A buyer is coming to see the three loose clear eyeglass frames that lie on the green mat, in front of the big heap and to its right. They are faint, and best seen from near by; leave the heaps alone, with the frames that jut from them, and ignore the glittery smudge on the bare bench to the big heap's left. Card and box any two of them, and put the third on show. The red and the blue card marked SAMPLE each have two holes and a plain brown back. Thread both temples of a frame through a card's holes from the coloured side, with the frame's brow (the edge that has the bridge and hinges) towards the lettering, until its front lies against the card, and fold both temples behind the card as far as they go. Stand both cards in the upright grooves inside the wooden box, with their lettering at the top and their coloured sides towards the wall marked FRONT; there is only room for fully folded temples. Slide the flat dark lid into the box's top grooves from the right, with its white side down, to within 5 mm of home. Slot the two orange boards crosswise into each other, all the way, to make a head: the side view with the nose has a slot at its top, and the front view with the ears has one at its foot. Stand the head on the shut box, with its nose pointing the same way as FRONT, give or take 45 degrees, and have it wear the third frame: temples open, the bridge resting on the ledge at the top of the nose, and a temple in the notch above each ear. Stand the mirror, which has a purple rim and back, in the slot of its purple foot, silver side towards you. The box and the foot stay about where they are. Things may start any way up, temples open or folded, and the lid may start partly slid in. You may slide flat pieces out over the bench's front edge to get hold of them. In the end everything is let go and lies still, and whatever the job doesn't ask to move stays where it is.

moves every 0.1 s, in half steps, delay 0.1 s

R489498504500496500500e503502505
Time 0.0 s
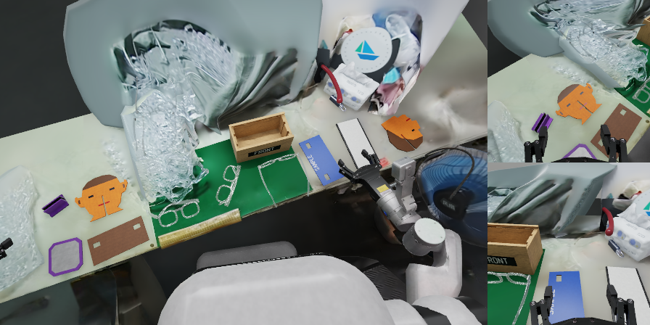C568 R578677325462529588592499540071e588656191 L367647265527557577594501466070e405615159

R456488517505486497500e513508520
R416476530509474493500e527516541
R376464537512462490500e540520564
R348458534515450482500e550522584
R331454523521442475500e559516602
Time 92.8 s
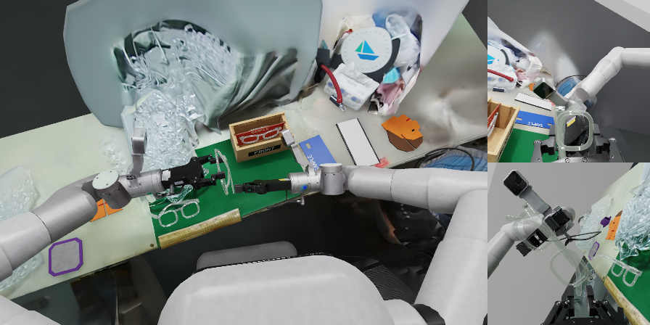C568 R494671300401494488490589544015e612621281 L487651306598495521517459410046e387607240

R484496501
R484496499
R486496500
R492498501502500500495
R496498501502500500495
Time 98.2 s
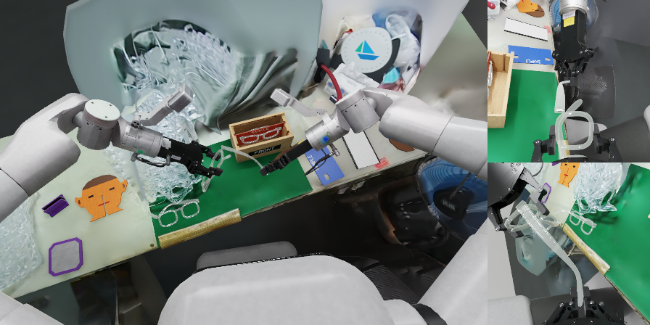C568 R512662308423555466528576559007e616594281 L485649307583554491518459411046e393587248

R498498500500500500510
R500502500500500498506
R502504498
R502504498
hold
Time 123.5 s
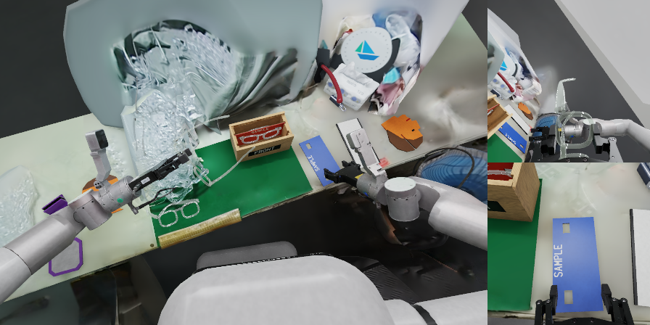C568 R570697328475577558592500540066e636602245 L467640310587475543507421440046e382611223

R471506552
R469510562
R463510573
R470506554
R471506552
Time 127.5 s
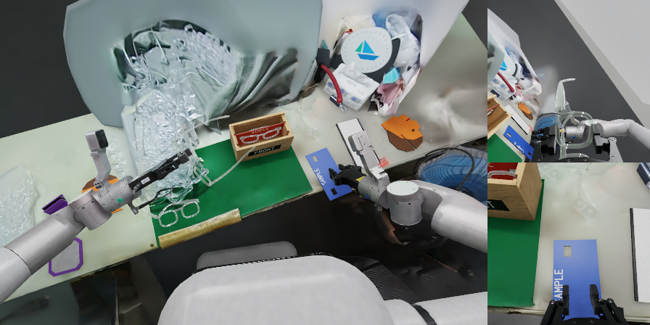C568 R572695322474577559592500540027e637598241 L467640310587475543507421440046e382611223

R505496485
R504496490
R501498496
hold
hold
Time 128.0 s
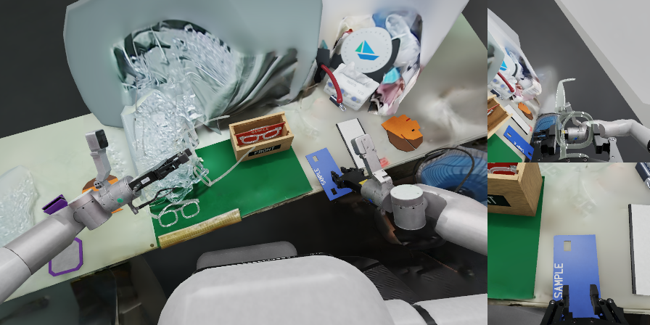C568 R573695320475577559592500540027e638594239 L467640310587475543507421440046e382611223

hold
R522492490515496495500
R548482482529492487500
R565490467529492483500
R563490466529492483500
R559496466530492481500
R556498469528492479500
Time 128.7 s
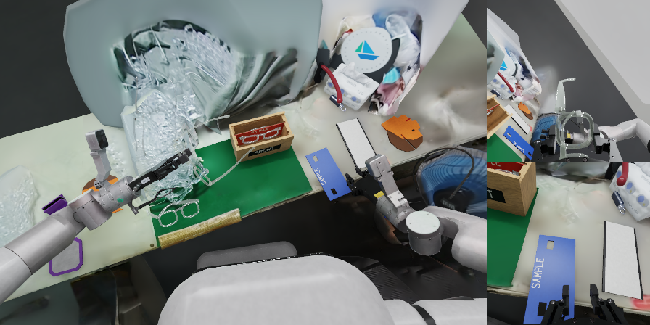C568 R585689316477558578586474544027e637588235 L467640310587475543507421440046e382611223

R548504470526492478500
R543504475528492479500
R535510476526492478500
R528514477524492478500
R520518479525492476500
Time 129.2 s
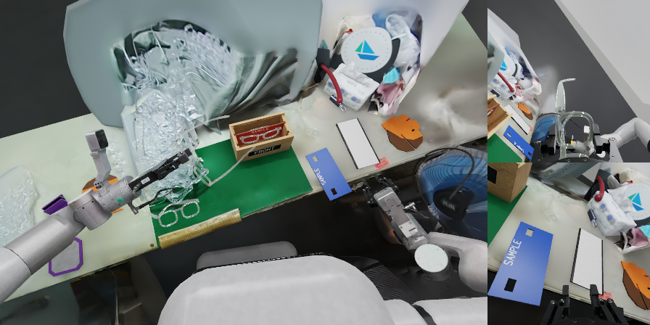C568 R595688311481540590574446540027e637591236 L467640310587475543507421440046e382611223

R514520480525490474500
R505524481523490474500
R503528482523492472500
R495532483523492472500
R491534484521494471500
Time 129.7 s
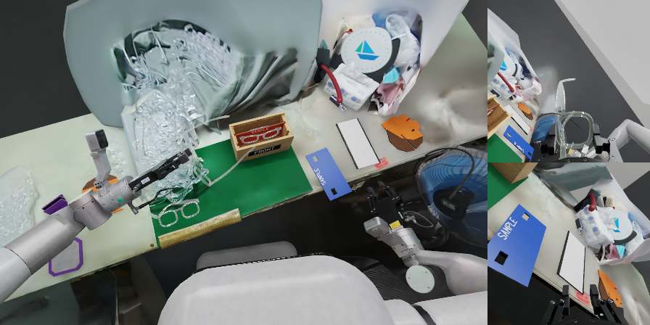C568 R598692307482523596554421529027e637603241 L467640310587475543507421440046e382611223

R484536487519494471500
R478538488519494471500
R476542488518494469500
R482552475516498466500
R482554473513500470500
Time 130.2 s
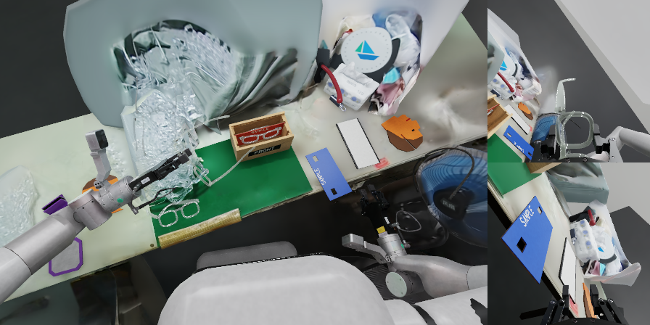C568 R593699307481508598526404513027e635619239 L467640310587475543507421440046e382611223

R483546479510500475500
R484532489509500481500
R490516496506502491500
R490514496506500491500
R490514496506498489500
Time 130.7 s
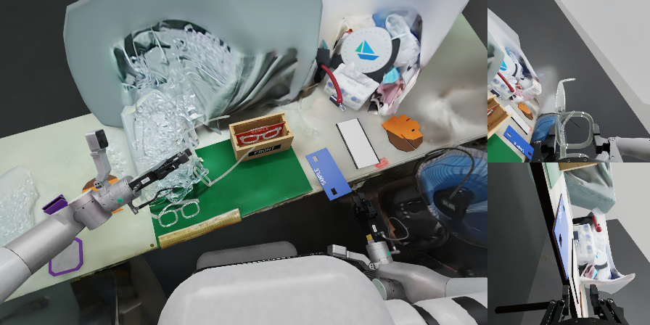C568 R590706304481504598511401506027e631630232 L467640310587475543507421440046e382611223

R490516496506500491500e487526469
R490512498506500491500e488526465
R495516493506502491500
R493516493506502491500
R494510497503500492500
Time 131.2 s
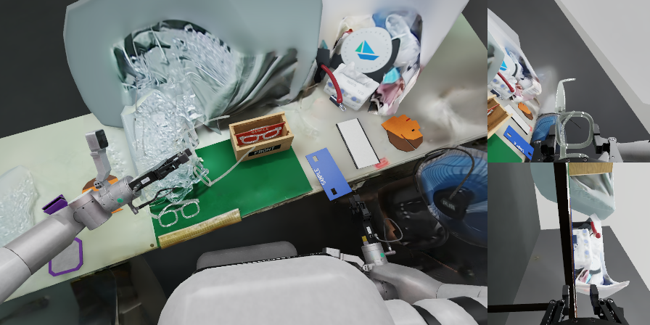C568 R588709303481501598501400501027e629635227 L467640310587475543507421440046e382611223

R496504501e493508481
Re497506483
R503502496
hold
hold
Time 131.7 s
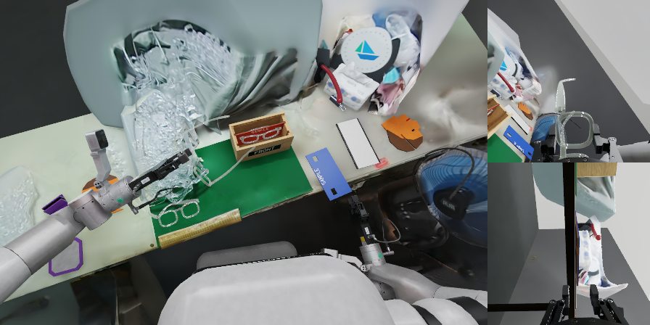C568 R588710303480501598500400500027e628636225 L467640310587475543507421440046e382611223

hold
hold
R496498524
R492498545502502502500
R491494549
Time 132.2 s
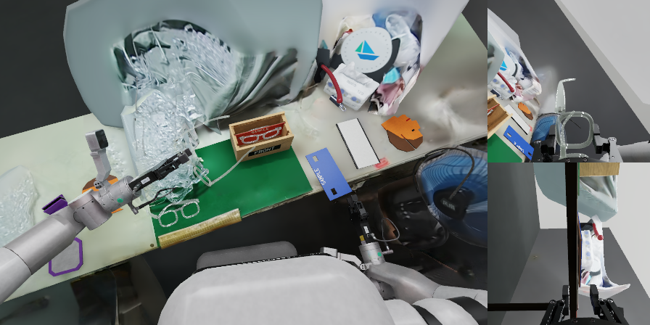C568 R587710307481500598500400500027e628637226 L467640310587475543507421440046e382611223

R491496539
R496498524e495508485
R498498514e494506479
R504504499498502500473
R501504496498500500473
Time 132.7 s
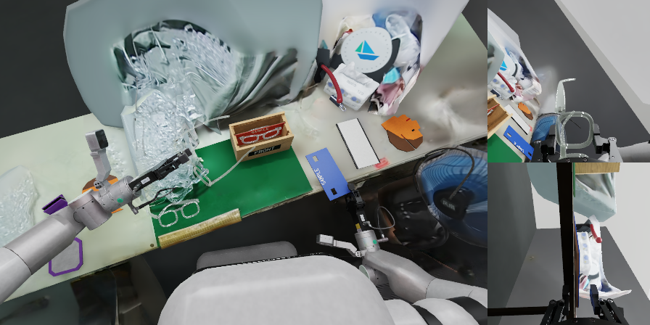C568 R586709312481499598501400499016e626639225 L467640310587475543507421440046e382611223

R500500498500500500484
hold
hold
hold
R501480492
R504462487
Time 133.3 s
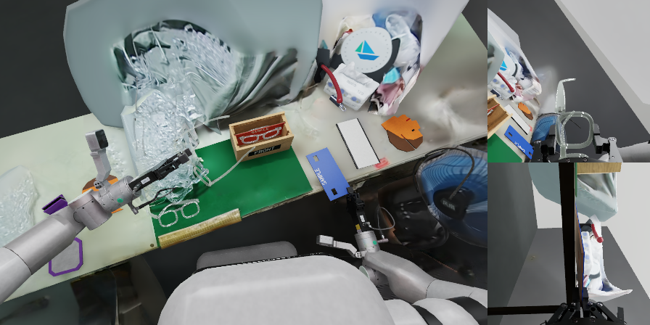C568 R586708312482499598501400499002e627637225 L467640310587475543507421440046e382611223

R505428485
R505406485
R502436490e527442499
R499482494e508480491
R503504494
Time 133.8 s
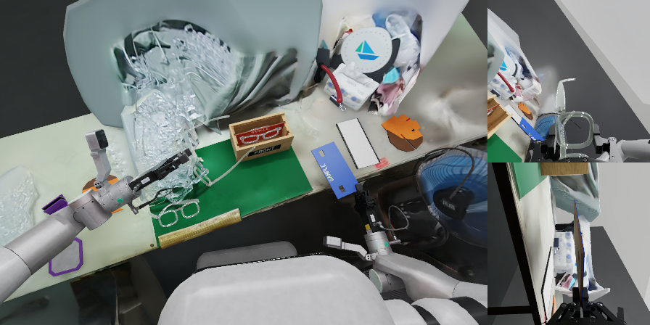C568 R587694310481499598500400499002e633626225 L467640310587475543507421440046e382611223

hold
hold
hold
R495494503498494498499 L506500503512498510490
R491488505497490493499 L509498508524496523490
R489482506497488491499 L512494512528494525490
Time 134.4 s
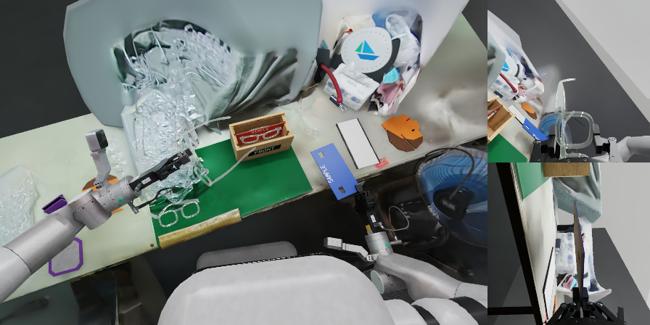C568 R586693310478501598499400500002e634624226 L468641310588479542514427433046e382610223

R489484504499486492499 L510492512530494524490
R489484504499486494499e509474508 L510494510530494526490
R491486507497488493499e509472508 L510494512528494525490
R491484505497488491499 L510490512530494526490
R489484502497488491499 L508492512530494526490
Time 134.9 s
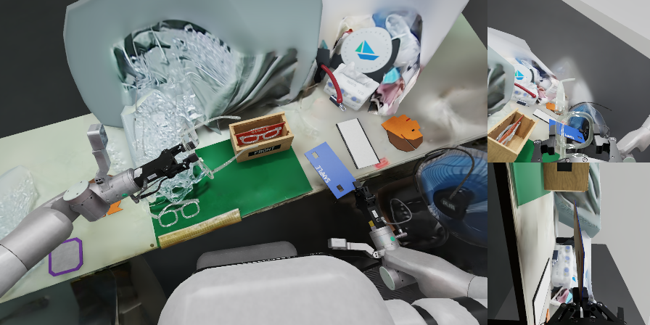C568 R583689311468504595493400502002e636617229 L471640313590489542533453418046e382609223

R489484504497488491499 L508492510530494524490
R489484506497486491499 L510492510530494524490
R491482507499486492499 L510492510528494525490
R491482507499488494499 L510492512528494525490
R489484506497488493499 L510490512530494524490
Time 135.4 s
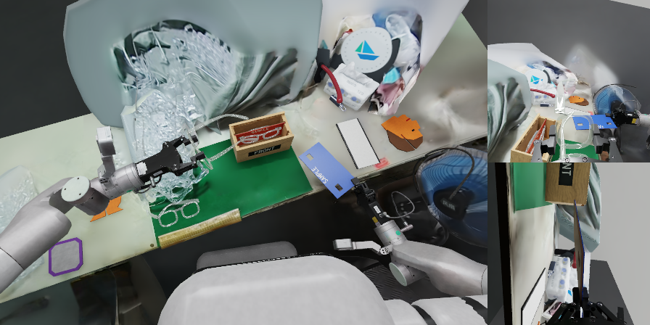C568 R580685312458508591486401502002e637609235 L474640315589499545545485412046e382608222

R489484506497486491499 L510492510530494524490
R489482506499486492499 L510492510530494526490
R489482506499488492499 L510492510530494526490
R489484506497488493499 L510488510530496524490
R489482506497486493499 L510490510528498523490
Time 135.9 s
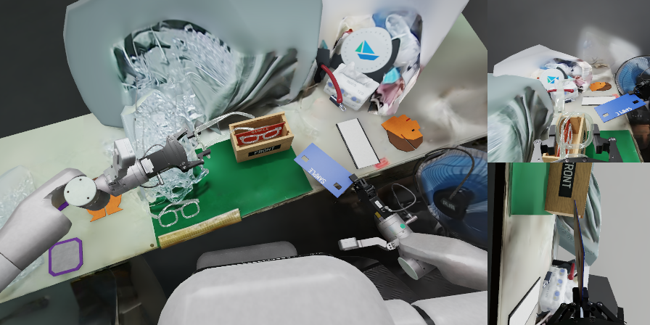C568 R577682313450513585480402503002e637601240 L477639318586507550548520415046e382606222

R490482508499486492499 L510490510530500526490
R488482508499488492499 L513490508530500526490
R488482508499488492499 L511490508530502524490
R488480508499486492499 L511490506528504523490
R488480508499486492499 L511488508528506525490
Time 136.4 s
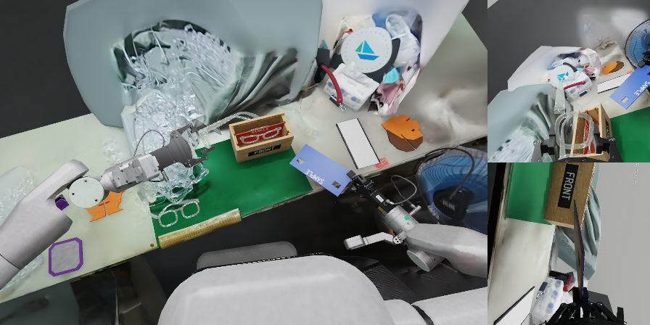C568 R575678315441518579473404502002e636593246 L479638320584513552539552424046e382605223

R489482506499488492499 L511488508528508525490
R489482506499488494499 L511486508528510525490
R489482506497486493499 L509488508528510525490
R488482508499486492499 L507488507528512525490
R488480508499488492499 L507488507526512525490
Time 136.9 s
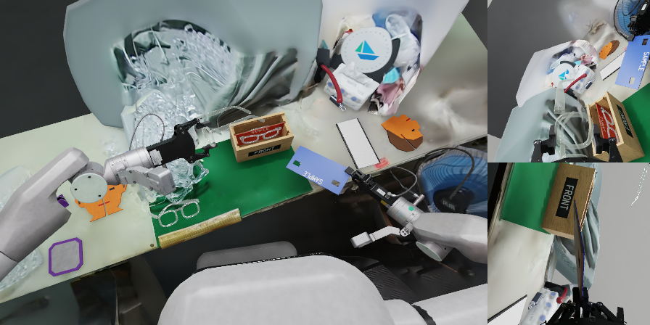C568 R572675316434523572468405501002e634584251 L481636321585520548517576438046e383604226

R490482508499488492499 L507486507526514527490
R490482508499488492499 L507486505526518527490
R490482508499486492499 L505484507524518526490
R489480506499486492499 L505486507522518526490
R490482508499488492499 L505484505522520524490
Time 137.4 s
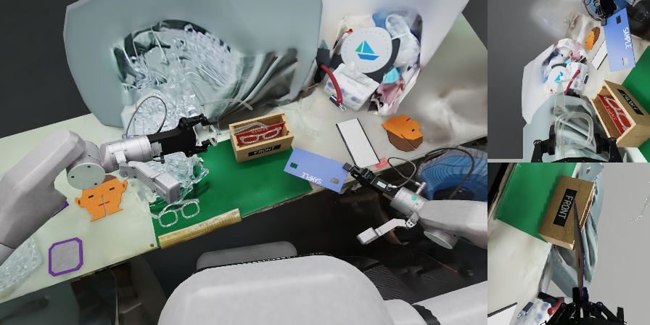C568 R569671317429529564462408499002e631577253 L483634322586532541488589455046e384601230

R489482506499488492499e496478487 L505486505522522524490
R489482506499488492499e501482480 L505486505524522525490
R490476512501490494499 L506486503524520523490
R494482509501492496499 L504490503514512513490
R495486507501492496499 L504494501512512510490
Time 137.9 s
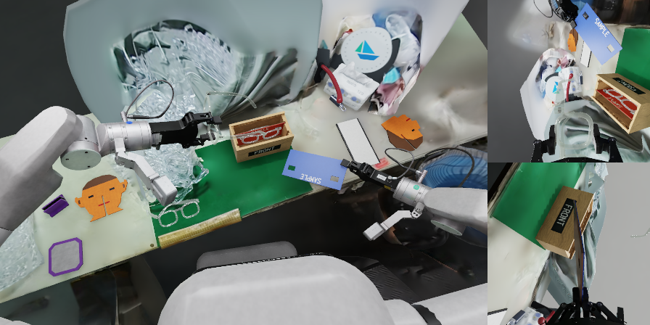C568 R567667318425534556457410497002e630573252 L484632322585541533465591476046e385598235

R495488505499492496499e505498481 L504498501516514515490
R495488507499492496499e508500475 L506494501516514513490
R494484511503494496499 L506494499516514511490
R494486509503494496499 L506494499517512509490
R495488505501494496499 L506494499515512507490
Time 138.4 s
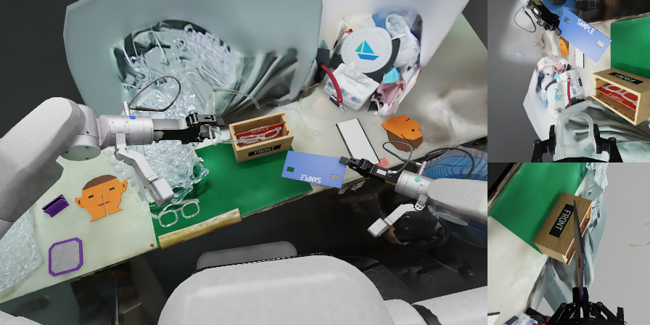C568 R565665319422537551454411495002e630572250 L485632322584547529453588493046e387597238

R497490504501494496499e508504479 L506496499511510506490
R497490506501494496499e511508473 L506498501511510506490
R496484511502496498499 L506500499515512507490
R496486510501496496499 L506500499515512507490
R497490506501494496499 L507500497513512506490
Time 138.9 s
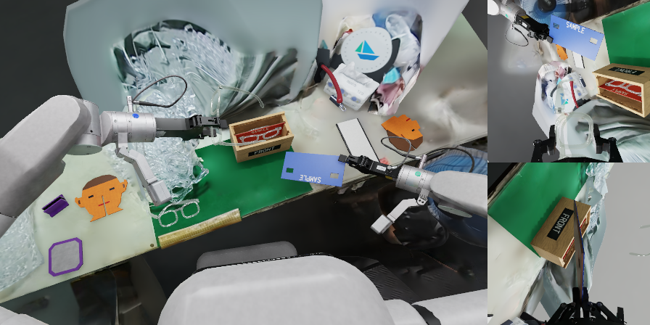C568 R564664320421540547452413493002e631572247 L486632322583549526447584509046e387597240

R495490505501494496499e507508483 L507500497513512504490
R497490506501494496499e510512479 L507502497514514502490
R494484509500494498499 L507502495513514504490
R497486508 L509502497513512504490
R497492506 L507500497508506501490
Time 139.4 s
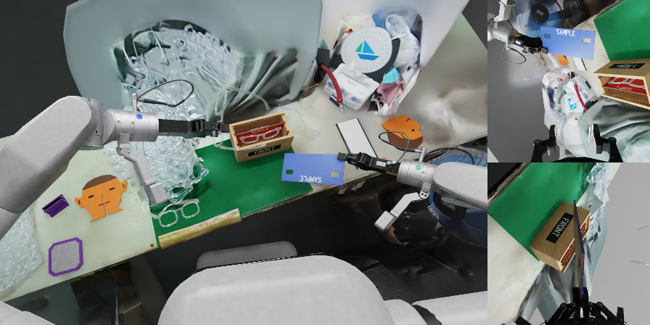C568 R562662320420543542450414491002e632572245 L487632321584550523445580527046e388598241

R500496502e503506492
Re503506492
hold
hold
hold
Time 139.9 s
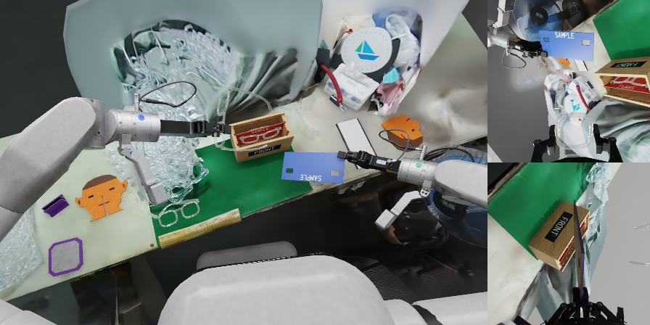C568 R562661320420543542449414491002e632573244 L488632320584550523446579527046e388599242

hold
R496494501501494496499 L505502497512512502490
R491488505499488494499 L511506494524522504490
R492482509499488494499 L516510491528526503490
R494484509499488492499 L517512487528526503490
R493486507497488491499e510520490 L517514487526526501490
R492484509499488492499e512528488 L519514487527526499490
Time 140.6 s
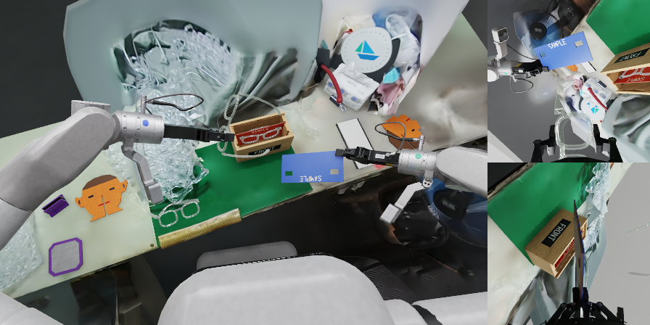C568 R560659320419550532444418488002e632573244 L491634318587547516453567558046e389602244

R487476514501490496499 L516516489527526497490
R490478512501490494499 L517516487527528497490
R490482508499488494499 L517518487527526497490
R493486507499488494499e510530502 L516518489525526496490
R497492508500494498499e508526499 L510514492513516498490
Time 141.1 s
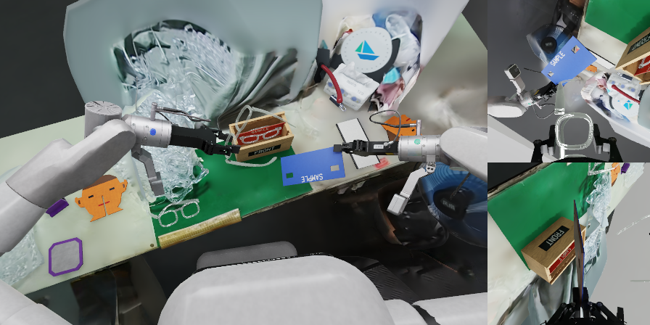C568 R558655322419555522441421483002e634578243 L495638315591542506472550582046e390605246

R495490507500496498499 L509512493513514498490
R493488505499492496499 L512512492519518497490
R493488507499492496499 L512514492516516499490
R495492507498494498499 L509512493514514498490
R495494503498494498499 L509510493514516498490
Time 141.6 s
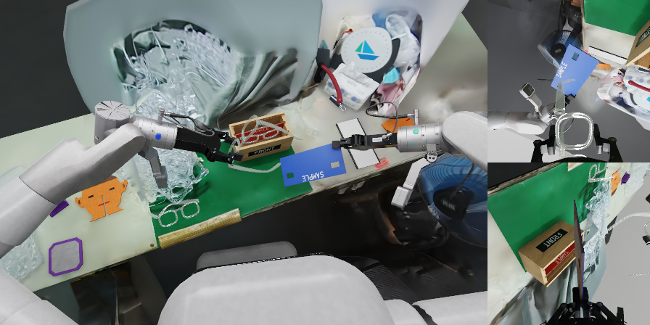C568 R556652323420557517440422480002e635584244 L497640313592540499485538591046e392607249

R495496503498496498499 L509512493514514500490
R497498504499496496499 L509510493512512500490
R498498502498496498499 L507508493511512498490
R498498502498496498499 L507510495510512500490
R498498500499496496499e486464520 L507510495510510500490
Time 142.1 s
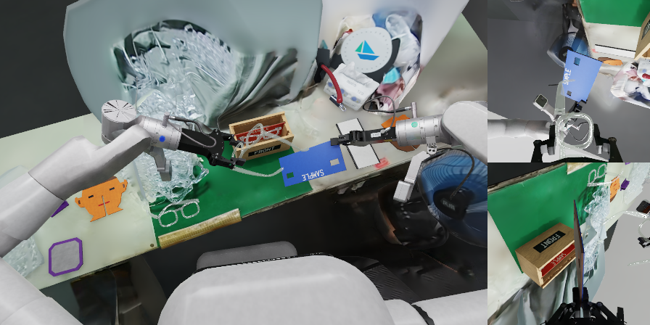C568 R555650324420559514440423478002e635585246 L499642311592539493496527596046e393607251

R500498502499494496499e486460520 L507508495510510500490
R500500502499494496499 L507508495510510500490
L505506497506508499490
R500500500499498496499 L505508497506508499490
R500496502499496496499 L505510497508508499490
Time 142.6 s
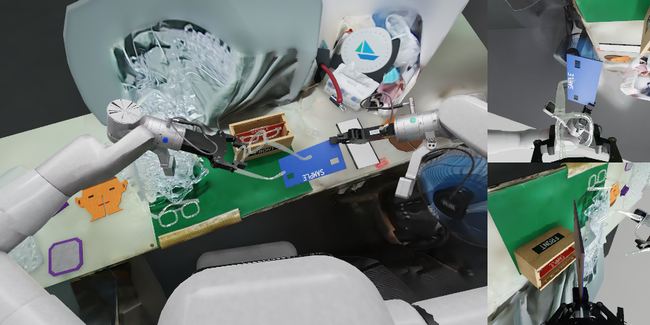C568 R554649324421560510439425476002e633580250 L500643310591539489504518598046e395608253

R497494504499496496499 L507510495510510500490
R500498502499496496499 L507508495510512500490
R498496502499494496499 L507508495510512500490
L505506497506506499490
L502504498
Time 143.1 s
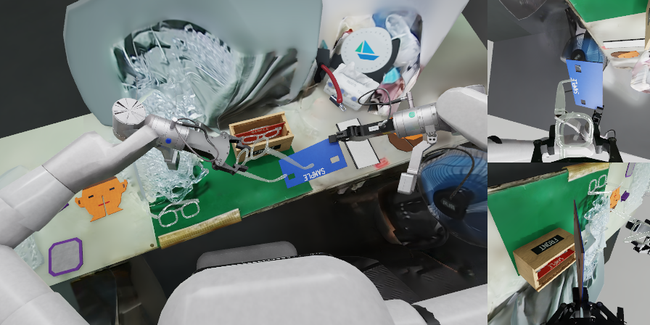C568 R553648325422562507438426474002e631577252 L501644309591539485512510599046e396608255

L502504500
hold
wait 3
L506512501
L512522502
L514526502
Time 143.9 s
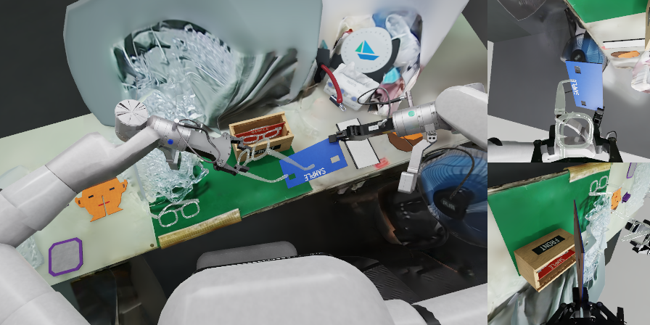C568 R553648325423563507438426474002e631576253 L503647309591539485512510599046e397609256

L516526503
L510516502
L511514504
L517516509
L513514504
